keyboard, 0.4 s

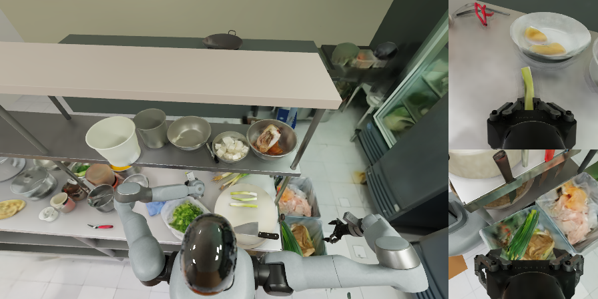R 564 1152 354, -31 93 22, 59 1 81, 100. L -238 1234 727, -28 74 61, 91 -1 42, 15. Camera 1249, 0 77 63, 100 0 0

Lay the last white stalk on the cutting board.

L> r34 s13 x9
